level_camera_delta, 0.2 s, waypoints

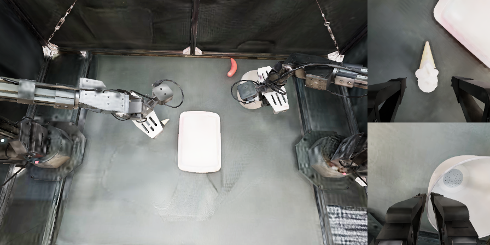R 279 679 336, -1 100 0, -22 0 98, 5. L -96 691 265, 24 95 18, 63 -1 -78, 60. Camera 769, 1 93 36, 100 -1 0

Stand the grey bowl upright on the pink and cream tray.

R500484500499500499495 L498508503500500502501
